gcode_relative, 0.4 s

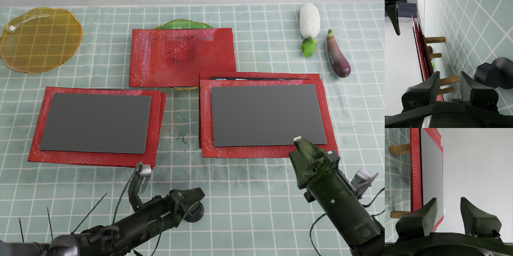R 255 -190 194, 90 39 -20, 22 -1 98, 38. L 185 11 98, 51 -77 -37, -21 30 -93, 30. Camera -8 1 813, 45 2 -89, 1 -100 -2

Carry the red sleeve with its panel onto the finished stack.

T1 G91 G1 X0.1 Y-0.6 Z1.0 A0.0 B-0.3 C0.0 S38.2
T2 G91 G1 X25.5 Y-59.3 Z43.8 A-7.5 B-2.8 C17.0 S30.9
